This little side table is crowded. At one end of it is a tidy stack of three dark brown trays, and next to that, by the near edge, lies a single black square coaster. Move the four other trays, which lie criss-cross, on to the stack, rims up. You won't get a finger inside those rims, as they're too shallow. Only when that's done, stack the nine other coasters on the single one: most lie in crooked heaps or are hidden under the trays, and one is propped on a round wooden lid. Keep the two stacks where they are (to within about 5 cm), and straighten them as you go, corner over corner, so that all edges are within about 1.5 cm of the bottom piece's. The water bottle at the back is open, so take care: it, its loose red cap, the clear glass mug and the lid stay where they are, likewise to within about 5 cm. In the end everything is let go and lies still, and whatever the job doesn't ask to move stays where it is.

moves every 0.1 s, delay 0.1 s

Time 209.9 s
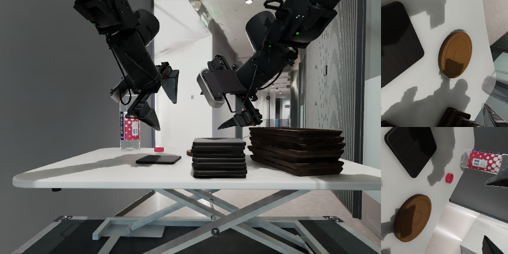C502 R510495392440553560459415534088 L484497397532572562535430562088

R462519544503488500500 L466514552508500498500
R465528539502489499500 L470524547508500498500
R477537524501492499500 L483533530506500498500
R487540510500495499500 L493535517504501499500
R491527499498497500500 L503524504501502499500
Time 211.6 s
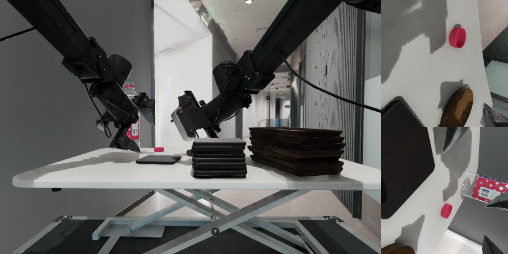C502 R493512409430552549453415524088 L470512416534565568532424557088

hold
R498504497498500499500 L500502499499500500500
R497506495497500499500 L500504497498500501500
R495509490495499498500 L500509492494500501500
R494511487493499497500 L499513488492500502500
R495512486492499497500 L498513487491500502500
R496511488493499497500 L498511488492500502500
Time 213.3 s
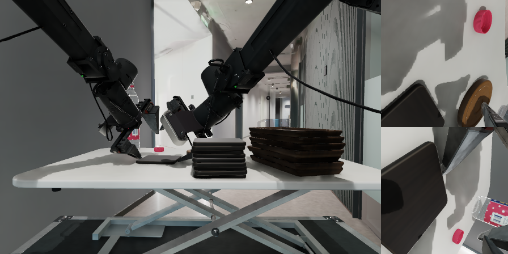C502 R487517401430560540448420530088 L472517411533573560536432563088

R489472491500496503500 L519479489497505495500
R489460490501496504500 L522467488498505494500
R496448485502496505500 L528453483499505494500
R503442479503497505500 L534447477499505494500
R515449470502502505500 L545454464499505495500
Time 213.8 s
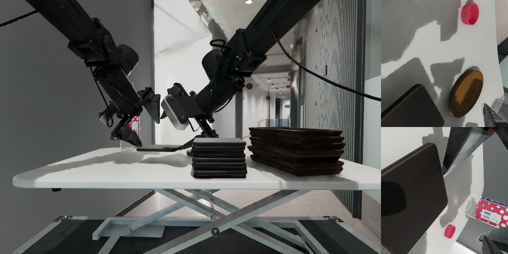C502 R489507398431561539448421531088 L474507408534574558536433565088

R522459464501506505500 L551463456499505495500
R528472465502513506500 L554476450499505495500
R532477467504519507500 L555485447498505495500
R530480472506519507500 L552490451499504494500
R528480476506517507500 L549491455499504494500
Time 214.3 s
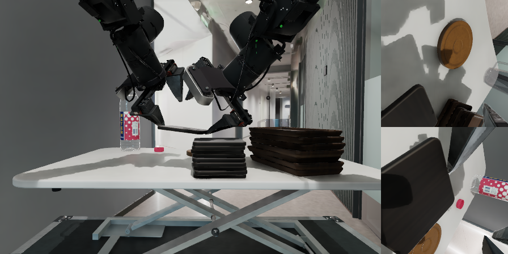C502 R505498380440562550455422543088 L491496391535574558538432563088

R525482479506512506500 L542493460499503495500
R523484480506508505500 L538495463499503496500
R515488485505503505500 L531499471499502496500
R509492489504500504500 L524501479499502496500
R500496495504499504500 L517502487499502495500
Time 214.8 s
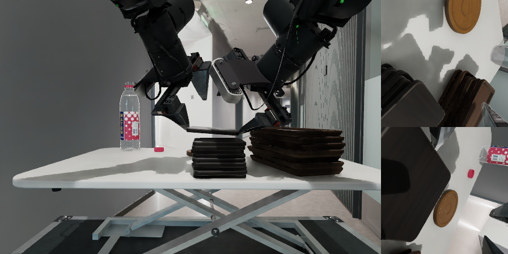C502 R520497370449560562463420548088 L504497376535574558539433562088

R494499498503498504500 L512503493500501496500
R493499500503498504500 L509501497500501496500
R493500501503498503500 L508501497501501496500
R495502501502498502500 L507502497500501497500
R497502501 L505502498500501498500
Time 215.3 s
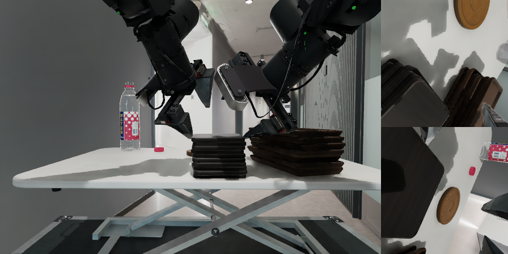C502 R521500369449558564464419546088 L505501375535574557539433563088

R499501501501500501500 L502500499500500499500
R501501500 L499501499
R504500501 L496500499500499500500
R507499501 L494498500
R509496500 L491492502
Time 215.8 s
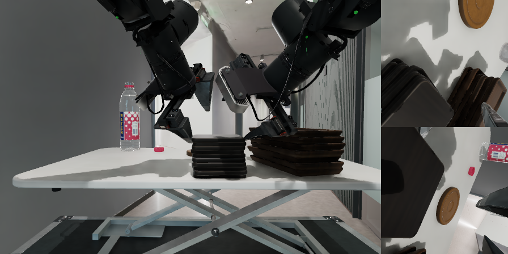C502 R522500370449557564465418546088 L505502374535574557539433563088

R510493499 L489488502
R508486499 L490483501
R505482500 L493481499
R502486500 L496486499
R501493500 L497491500
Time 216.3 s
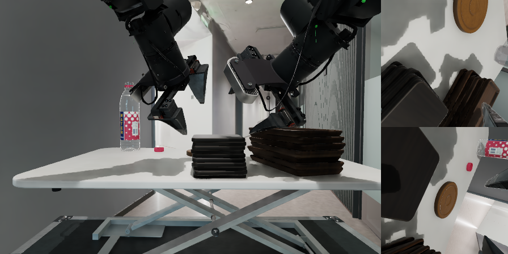C502 R525496370449557564465418546088 L502498374535574557538433563088

R501499500 L497496500
R501498501 L497496500
R501498501 L497496501
R501498501 L497496501
R501498500 L498496500
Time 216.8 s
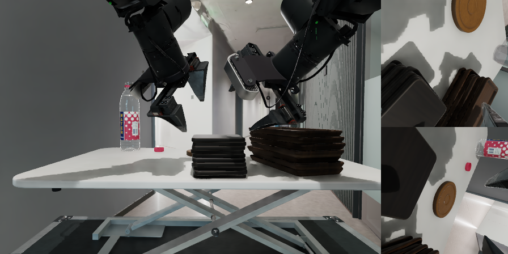C502 R525495370449558564465418546088 L502497374535574557539433563088

L499497500
hold
hold
hold
R503497499500502499500 L495496499
R506492498 L491492498
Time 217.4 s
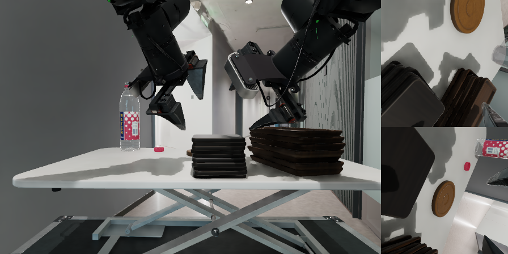C502 R525495370449557564465418546088 L501496374535574557538433563088

R515487494500505499500 L477486493501497499500
R523485490499507499500 L465486488502496499500
R535486485499510499500 L449484484503493498500
R542489481498512500500 L439483483504492497500
R546492479497514500500 L433485481505492497500
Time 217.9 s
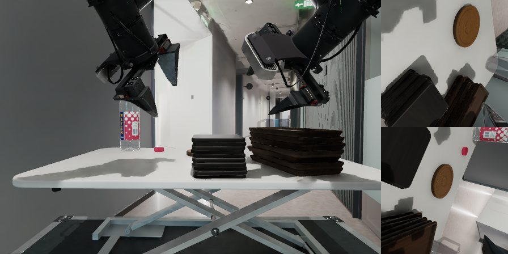C502 R535487365456557569468418548088 L484489369532572562533430564088

R546494479497514500500 L433488481506492497500
R546497478497514500500 L434492480505493498500
R547499478497514500500 L434493480505493498500
R546500478498514500500 L434495479505493498500
R546502478498514500500 L435497479506493498500
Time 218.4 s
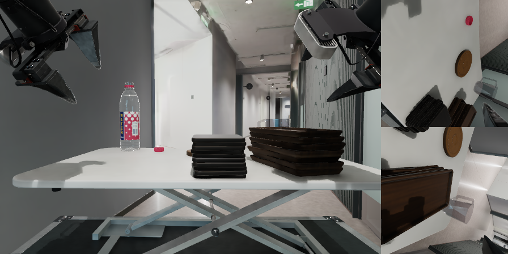C502 R557483355472558576479419554088 L450483359524565572520424562088

R539503481497512500500 L445498482505494499500
R532503484497509500500 L455499486504496499500
R521504489498506500500 L471501491503499499500
R513505492498503500500 L482503493501500499500
R505504496 L494503497
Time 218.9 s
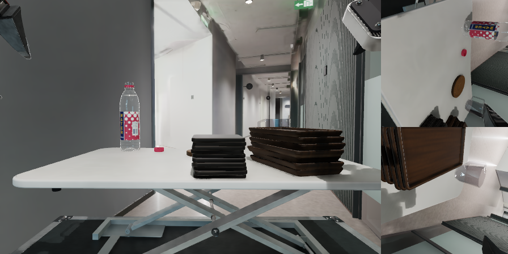C502 R573482348485559579488420558088 L426481351517560578512420558088

R501503498 L499502499
R499503499 L502504500
R499503500 L502504500
R499503500 L502504500
R499502500 L502504500
R499502500 L501503500
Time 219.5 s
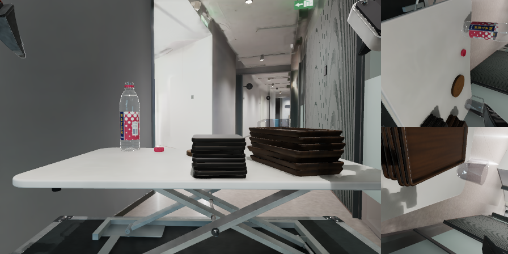C502 R574482347486560579489420559088 L425481351517559579512419558088

R499502500 L501502501
hold
hold
hold
hold
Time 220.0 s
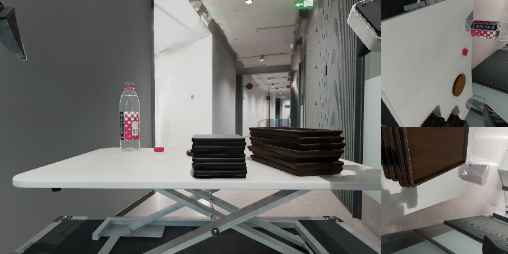C502 R574483347485560578489420559088 L426482351518560578512420558088

hold
hold
hold
hold
hold
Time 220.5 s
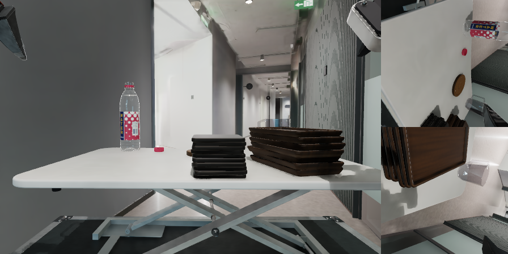C502 R574483347485560578489420559088 L426481351518559578512420558088

hold
hold
hold
hold
hold
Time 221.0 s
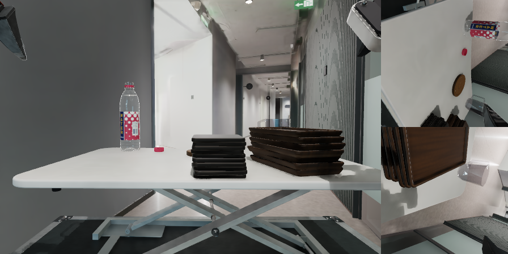C502 R574483347485560578489420559088 L426481351518559578512420558088

done
